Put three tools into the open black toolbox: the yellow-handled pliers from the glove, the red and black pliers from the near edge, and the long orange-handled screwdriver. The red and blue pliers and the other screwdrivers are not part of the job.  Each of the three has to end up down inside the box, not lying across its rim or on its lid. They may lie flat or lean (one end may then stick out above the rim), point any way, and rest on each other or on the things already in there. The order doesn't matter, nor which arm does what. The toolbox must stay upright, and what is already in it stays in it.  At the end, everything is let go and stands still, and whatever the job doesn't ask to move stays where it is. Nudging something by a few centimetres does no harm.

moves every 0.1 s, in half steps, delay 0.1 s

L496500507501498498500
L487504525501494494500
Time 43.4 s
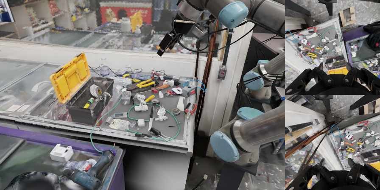C532 R601574575458587526445499417088 L521574451459587526447501415087

L472508553504486488500
L455514589505476482500
L438526628507466474500
L423544665508456468500
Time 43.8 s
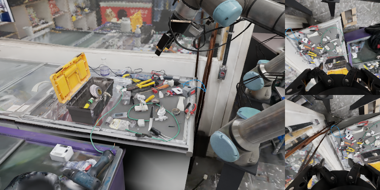C532 R601574575458587526445499417088 L519575454460588525450503413087

L408568698508446463500
L400598725506438458500
L420584682503450468500
L418610694502446465500
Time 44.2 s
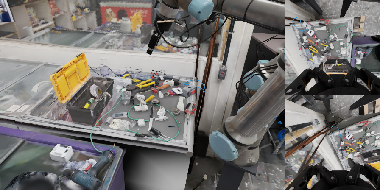C532 R601574575458587526445499417088 L509580474468592521468511406087

L419638706501442464500
L438616666501452473500
L436650683498446470500
L437680693495440470500
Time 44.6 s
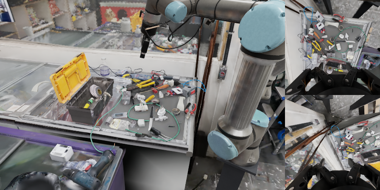C532 R601574575458587526445499417088 L499596500479597515495515401087

L451650653497452476500
L455680664495446475500
L460702662492444476500
L472664627492456480500
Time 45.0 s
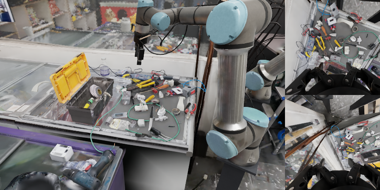C532 R601574575458587526445499417088 L492615520487599510519512402087

L476684627491454479500
L482688617490454481500
L485690610490454481500
L491676595490460484500
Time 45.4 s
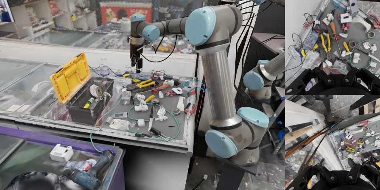C532 R601574575458587526445499417088 L488637535494600504538506408087

L496638572492468489500
L498594546495480493500
L500556530497488496500
L501530516499494497500
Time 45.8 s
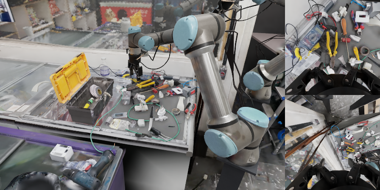C532 R601574575458587526445499417088 L488655545499600500551500414087

L500514509
L502506505
L500502504
hold
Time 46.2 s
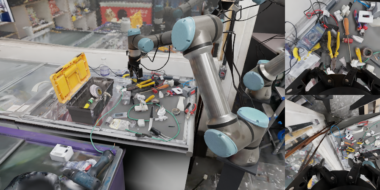C532 R601574575458587526445499417088 L488657546500600500553500415087

hold
hold
hold
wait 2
L502512501499500502468
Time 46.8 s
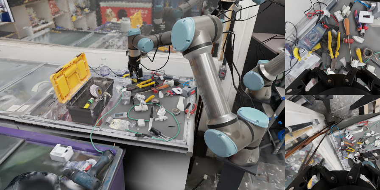C532 R601574575458587526445499417088 L487657546500600500553500415087

L504524502499500502468
L503536504499500502468
L505546503
L504548505500502500483
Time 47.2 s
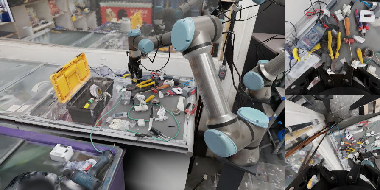C532 R601574575458587526445499417088 L488659547500600500553500415066

L503540504
L502532501
L502528501
L503524499
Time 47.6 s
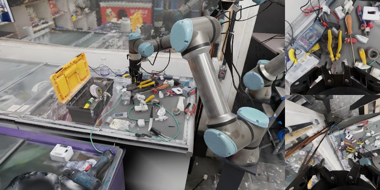C532 R601574575458587526445499417088 L488664547500600500552500415056

L503522499
L501522498
L501522498
L501522498
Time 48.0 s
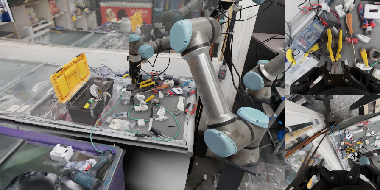C532 R601574575458587526445499417088 L488667547500600500552500415056

L501522498
L501522498
L501522498
L500522500
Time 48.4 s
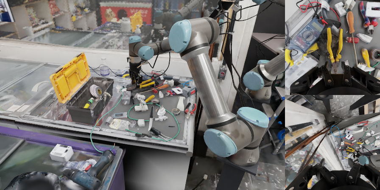C532 R601574575458587526445499417088 L488669547500600500552500415056

L500522500
L500518500500500500460
L501514498500500500460
L501510498500500500460
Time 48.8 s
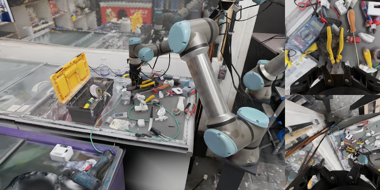C532 R601574575458587526445499417088 L488671547500600500552500415055

L501506498
L501504498500500500460
L501502498500500500470
L501502498500500500470
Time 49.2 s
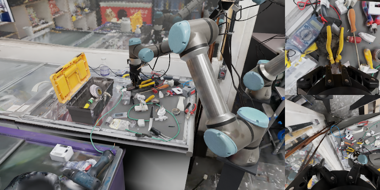C532 R601574575458587526445499417088 L488672547500600500552500415030

L501502498498500499470
hold
hold
hold
hold
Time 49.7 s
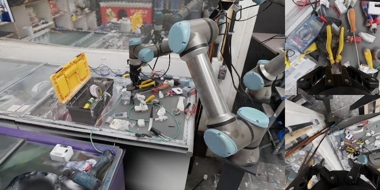C532 R601574575458587526445499417088 L488672547500600500552500415030

L500456500
L500412500
L485378485
L470350471
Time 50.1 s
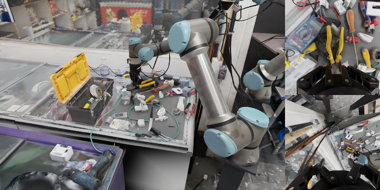C532 R601574575458587526445499417088 L489669547501600499552498415030

L453346448
L438348429
L447382441
L442384434
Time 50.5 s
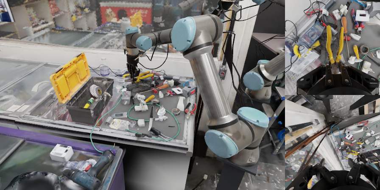C532 R601574575458587526445499417088 L484652542501600499552498415030

L440384430
L450408444
L462430460
L476456476
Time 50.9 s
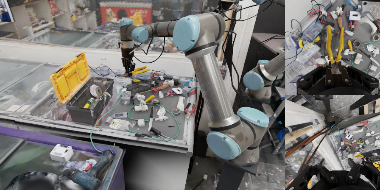C532 R601574575458587526445499417088 L478641535501600499552498415030

L488474489
L492482494
L495486497
L496490498
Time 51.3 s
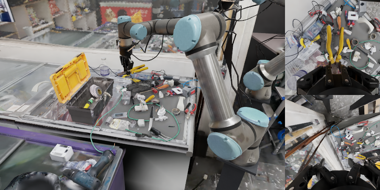C532 R601574575458587526445499417088 L476637532501600499552499415030

L497494501
hold
hold
hold
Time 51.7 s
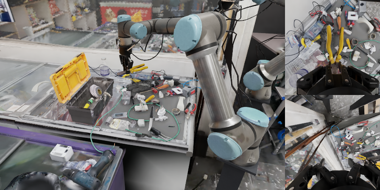C532 R601574575458587526445499417088 L475636532500600499552499415030

hold
L467502473499488502490
L380500397495456506490
L280500287488418510490
L295504297489424508490
L340504335490440506490
L314504274487424507490
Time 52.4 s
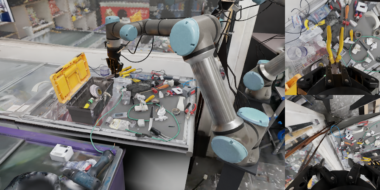C532 R601574575458587526445499417088 L456635515497600497571500429030

L363504322491442504490
L330504255487424507490
L373504307490442506490
L388506313491444504490
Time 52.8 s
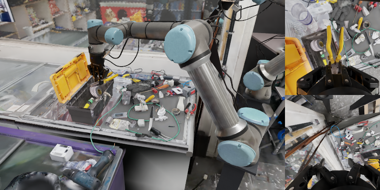C532 R601574575458587526445499417088 L437635492496600492587499451030

L427506369494462503490
L455506413496476503490
L476506451497486501490
L489506474498494499490
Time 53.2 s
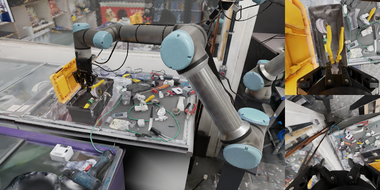C532 R601574575458587526445499417088 L427635475496599488594500467030

L495506488
L498506495
L499504497
L501504498
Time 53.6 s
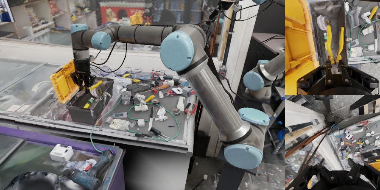C532 R601574575458587526445499417088 L425635472496599488595500470030

hold
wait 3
L501512503
L498524504
L495534504499498502490
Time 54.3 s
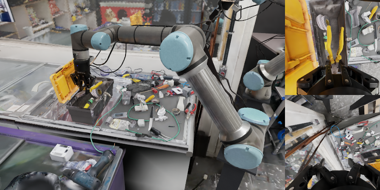C532 R601574575458587526445499417088 L425636472497599487595499470030

L495542504
L495546506
L495536504
L496538503
